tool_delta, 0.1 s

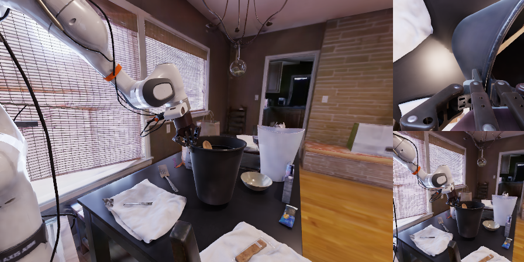R -14 220 635, 28 95 16, 78 -32 54, 11. Camera 510, 0 22 98, 100 -1 0

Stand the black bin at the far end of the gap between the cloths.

R458452475499504498489
